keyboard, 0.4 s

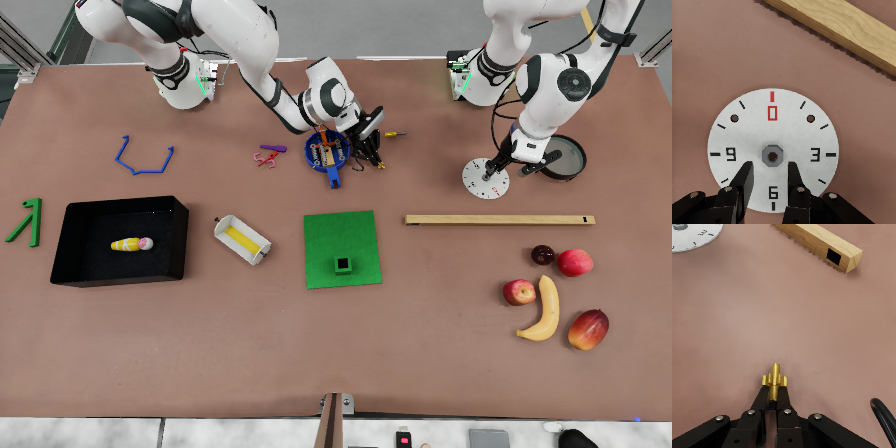R 118 922 546, 51 75 -43, -62 -2 -79, 10. L 476 876 484, 0 100 0, -89 0 -46, 32. Camera 939, -1 94 33, 100 2 0

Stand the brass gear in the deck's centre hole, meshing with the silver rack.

R> a2 r24 w1 k2 q2 j2 x10 L> x1
